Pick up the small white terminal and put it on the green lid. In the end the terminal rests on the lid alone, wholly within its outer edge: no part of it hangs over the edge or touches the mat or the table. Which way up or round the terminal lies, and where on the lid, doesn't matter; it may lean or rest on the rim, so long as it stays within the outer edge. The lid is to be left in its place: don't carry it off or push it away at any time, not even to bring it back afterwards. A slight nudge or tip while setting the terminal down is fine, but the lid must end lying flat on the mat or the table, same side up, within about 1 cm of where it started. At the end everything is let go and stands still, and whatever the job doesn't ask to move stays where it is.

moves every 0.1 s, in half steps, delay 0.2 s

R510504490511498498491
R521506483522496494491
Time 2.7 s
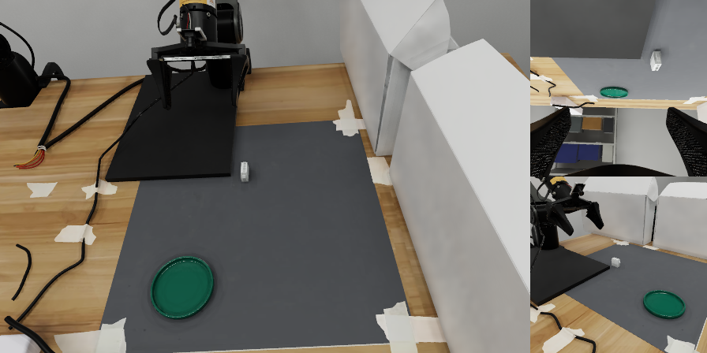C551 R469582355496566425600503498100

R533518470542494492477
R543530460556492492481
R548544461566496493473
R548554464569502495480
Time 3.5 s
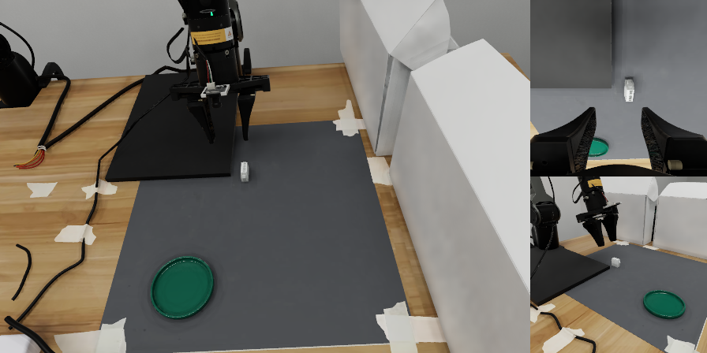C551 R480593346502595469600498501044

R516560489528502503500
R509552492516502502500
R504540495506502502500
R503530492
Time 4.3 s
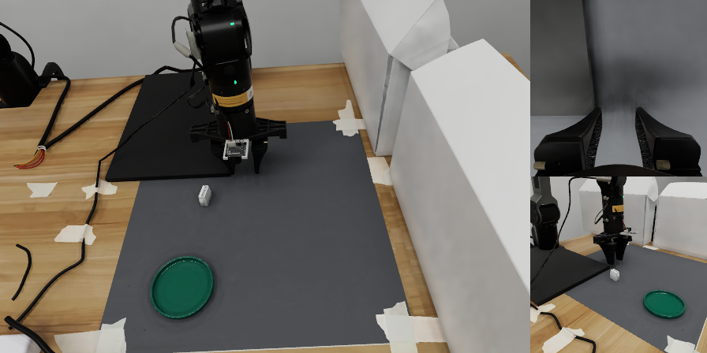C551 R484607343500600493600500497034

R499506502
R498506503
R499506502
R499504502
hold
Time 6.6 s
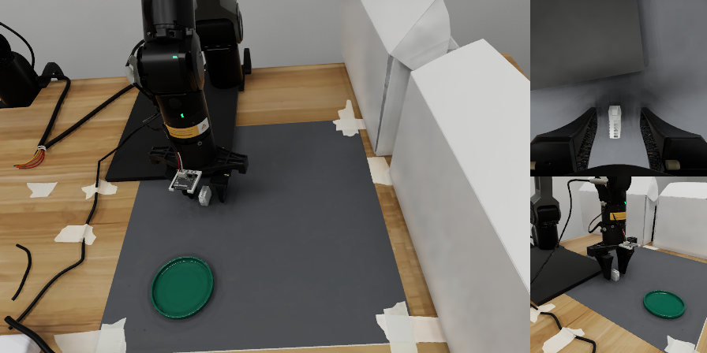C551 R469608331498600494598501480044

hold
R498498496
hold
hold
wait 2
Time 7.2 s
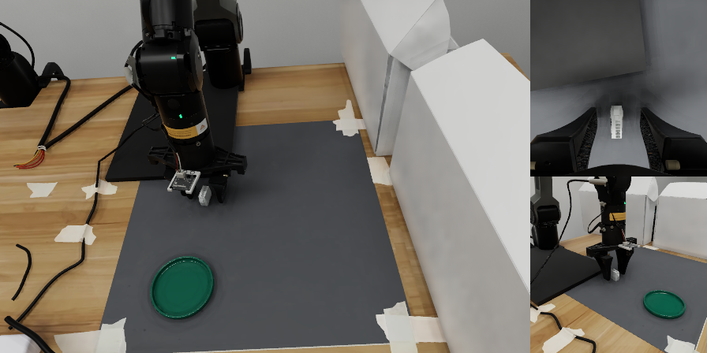C551 R468609331498600494598501480044

R500500497498500499489
R498504499500500500488
R500504500500500500468
R500504500500500500473
R500502500500500500488
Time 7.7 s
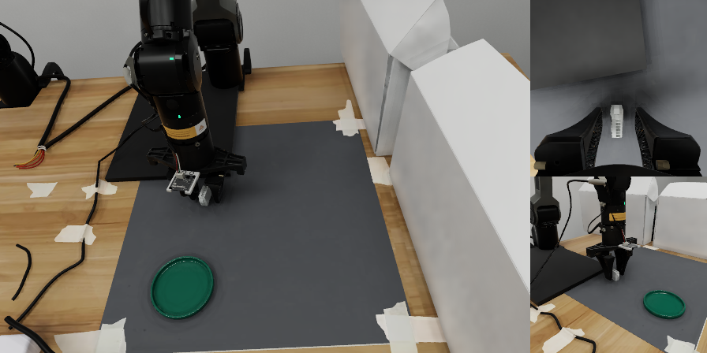C551 R468609331498600493598500480026

R500500500500500500495
R500500500500500500495
hold
R500492500
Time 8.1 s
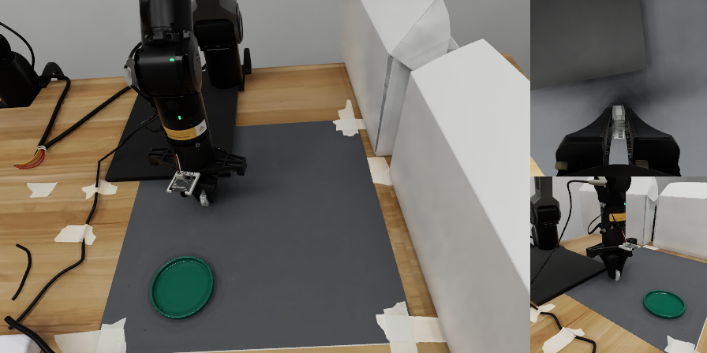C551 R468609331498600493598500480012

R500482500
R500466500
R500454497
R499452494
R499458492
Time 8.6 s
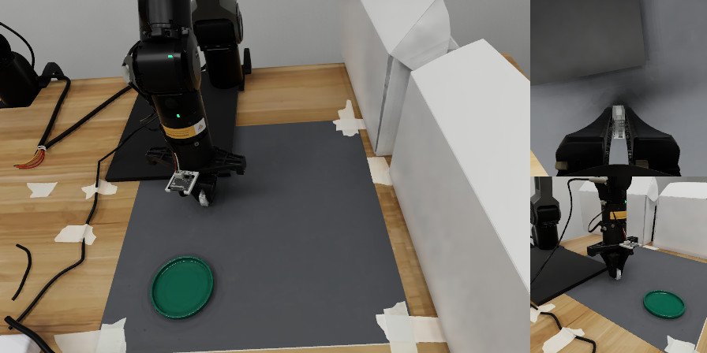C551 R468607330498600493598500480012

R500472497
R500482500
R500488503
R500490503
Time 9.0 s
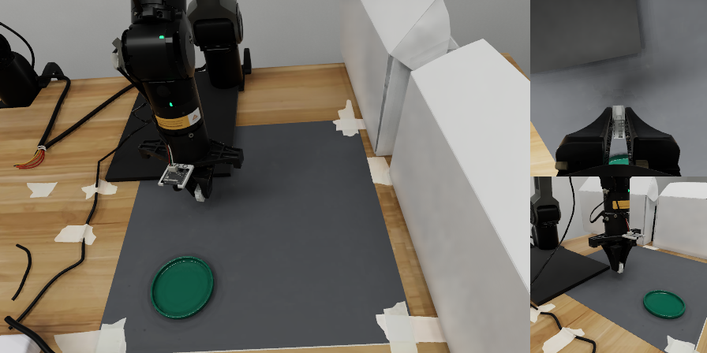C551 R468602329498600493598500480012

R500490503
R500490503
R500492503
R499494502
hold
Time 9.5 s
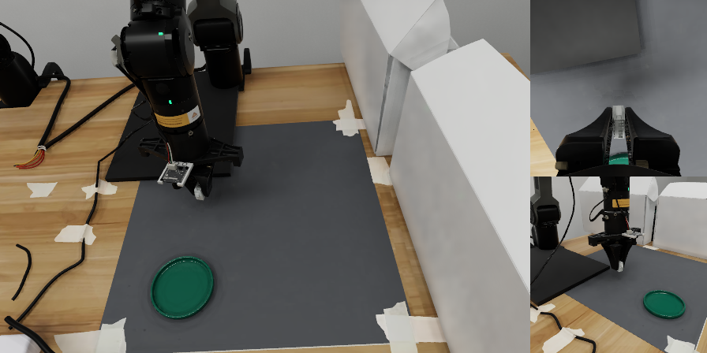C551 R468601329498600493598500480012

hold
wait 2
R497496480
R496492459
R493492427
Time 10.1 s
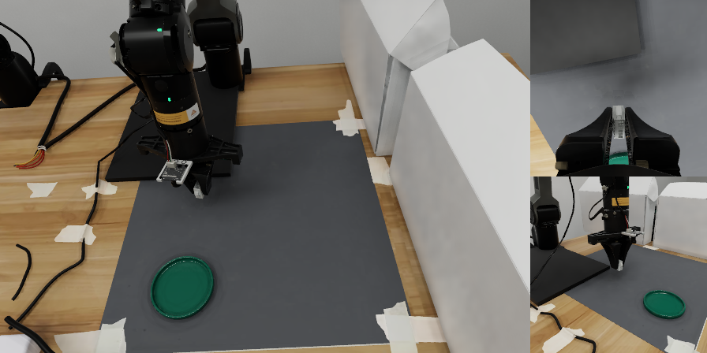C551 R468600329498600493598500480012

R489496406
R486502393
R485508391
R487520405
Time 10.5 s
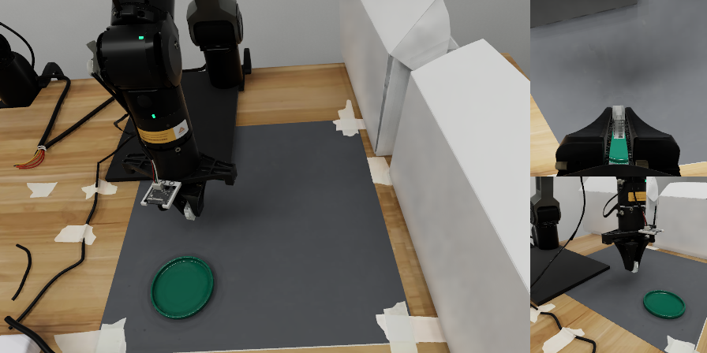C551 R467598315498600491598500479012

R490528417
R492542441
R495550461
R497550480
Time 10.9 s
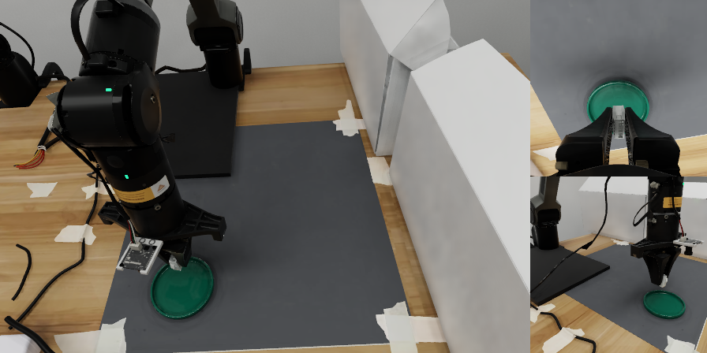C551 R465599298498600491598500480012

R497544490
R499534494
R499526494
R499518494498500499519
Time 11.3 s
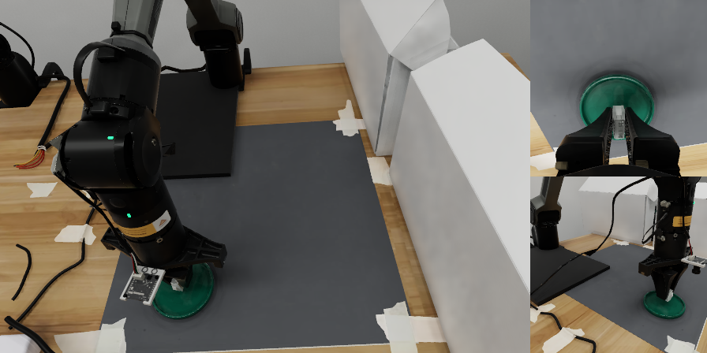C551 R464606295498600494598501480012

R500514497500500500519
R500514497500500500511
R500514500
R500514500
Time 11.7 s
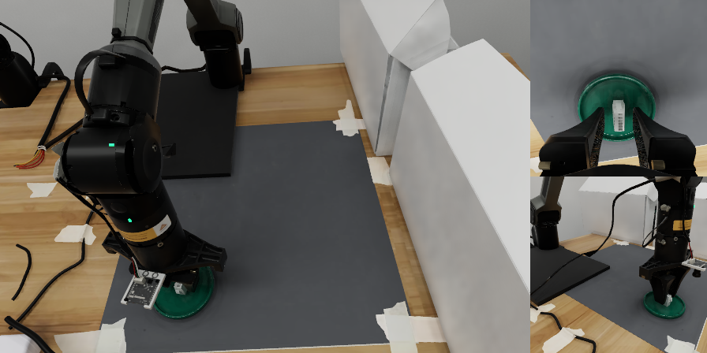C551 R464607295499600494598500480029

R500512500
R500496503502500501506
R500480503502500501506
R500450507502500501512
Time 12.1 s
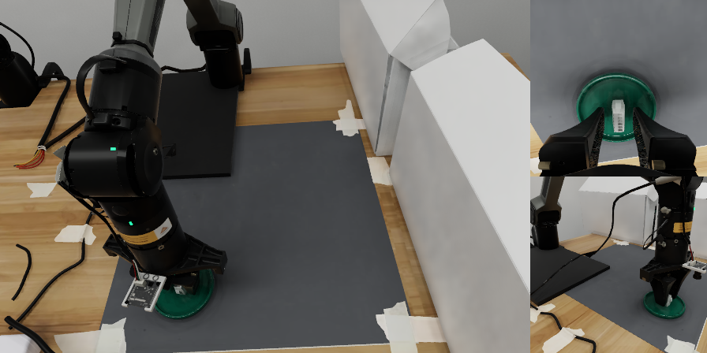C551 R464607294499600493598500480031

R501422508500500500509
R503414515496500499505
R503420520493500500500
R502446514494500501500
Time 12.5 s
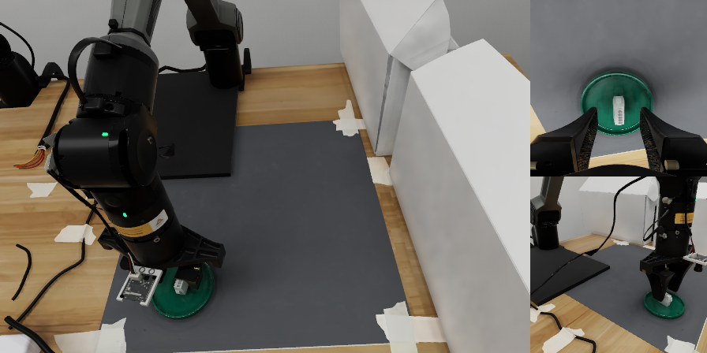C551 R464602295499600494598500479043

R500474513
R500488510
R500492510
R501490508
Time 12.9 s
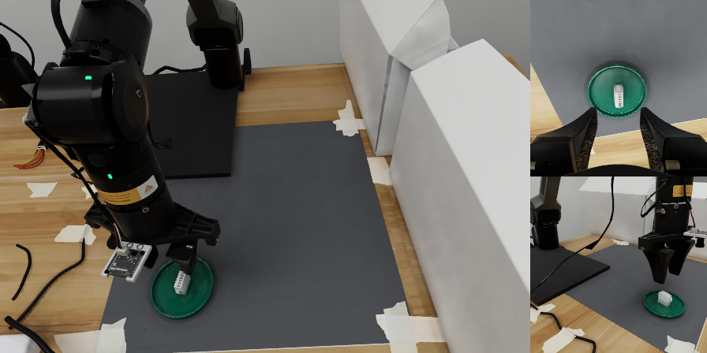C551 R464594296498600490598500480044

R501490508
R501492506
R500494503
hold
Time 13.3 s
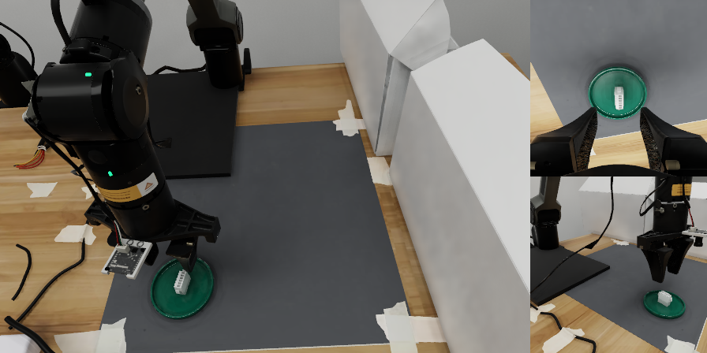C551 R464594296498600491598500480044

hold
hold
hold
hold
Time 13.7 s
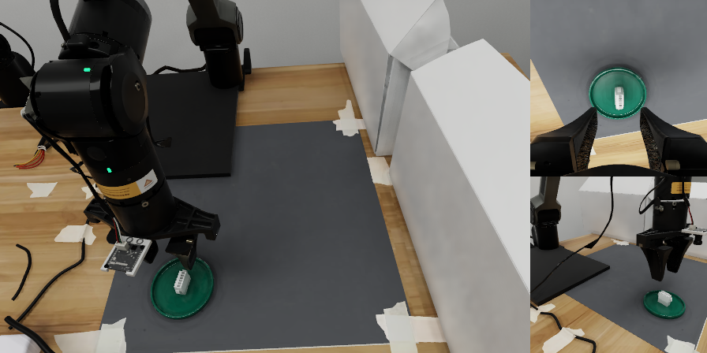C551 R464593297498600491598500480044

hold
hold
hold
hold
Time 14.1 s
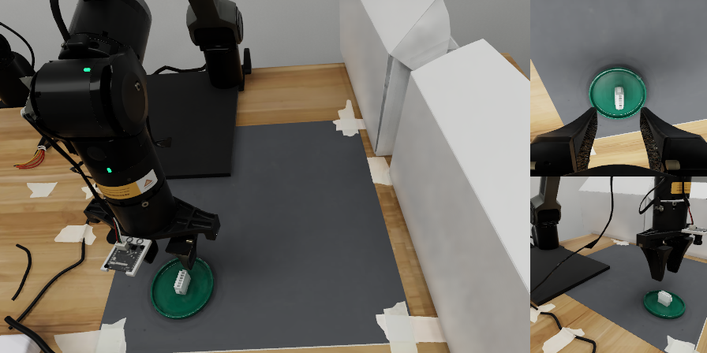C551 R464593297498600491598500480044

hold
hold
hold
hold
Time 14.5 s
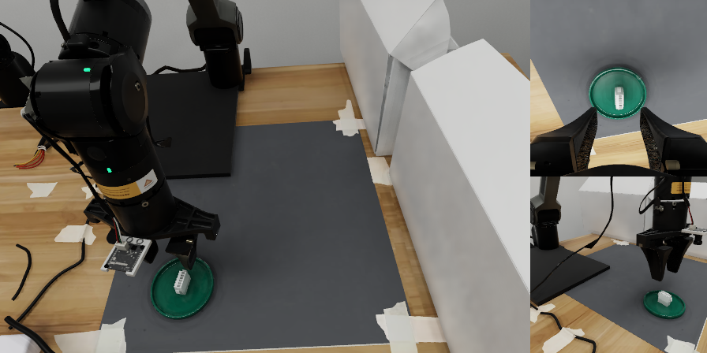C551 R464593297498600491598500480044

hold
hold
hold
hold
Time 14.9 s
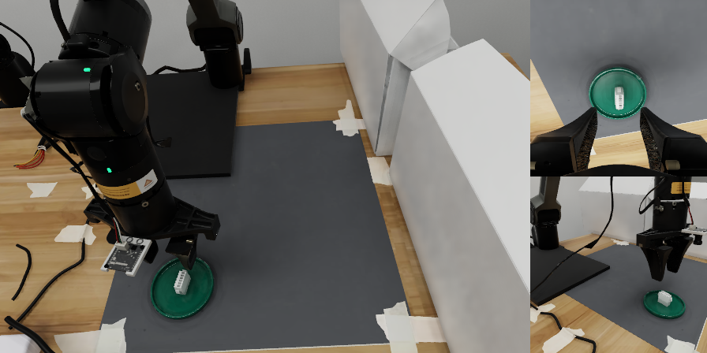C551 R464593297498600491598500480044

done
